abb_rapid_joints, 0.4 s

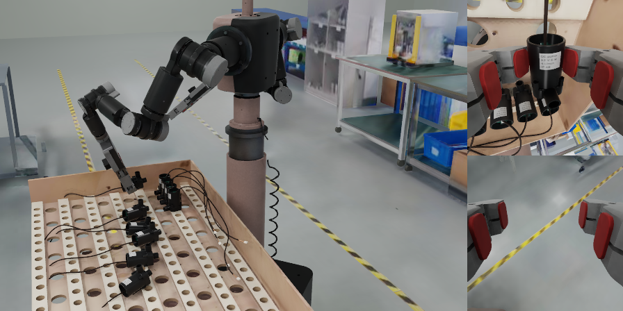R joints -103 88 -120 132 -26 -74 -158, 536 -406 193, 76 1 -65, 2 -100 1, 106. L joints -115 -78 121 -83 -48 88 -76, 395 229 75, -5 -47 -88, 70 -64 31, 40. Torso joints 78. Base. Camera -726 1818 896, 37 -86 -34, -92 -39 0
T_ROB_R: MoveAbsJ [-103.3,87.7,-120.4,131.5,-26.1,-73.9,-157.8], vmax, fine, tool0;
T_ROB_R: g_MoveTo 105.9;
T_ROB_L: MoveAbsJ [-115.0,-78.4,120.8,-83.2,-48.1,87.5,-76.4], vmax, fine, tool0;
T_ROB_L: g_MoveTo 40.4;
Set_torso [78.4];
Set_base [0.0,0.0,0.0];

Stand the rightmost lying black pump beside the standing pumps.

T_ROB_R: g_MoveTo 106.0;
T_ROB_L: MoveAbsJ [-102.2,-71.9,115.5,-103.1,-48.2,84.7,-71.2], vmax, fine, tool0;
T_ROB_L: g_MoveTo 39.8;
Set_base [0.1,0.0,0.1];
